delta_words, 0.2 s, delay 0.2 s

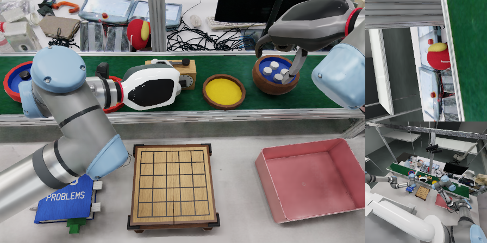R 263 433 450, -23 97 -12, -47 0 88, 89, tips -30 79 209, -26 183 209, -24 122 123, -45 121 109, -64 116 91. L -43 563 492, -2 82 57, 99 -4 10, 74, tips 37 85 203, 32 174 203, 26 121 120, 47 120 105, 66 113 87. Camera 623, 4 85 53, 100 -5 0

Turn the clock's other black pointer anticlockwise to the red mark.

R right 0 tipaway 0 open 7i500499500m500500500 L left 1 up 6 near 3 tipaway 0 close 3t500500500i500500500r500500500
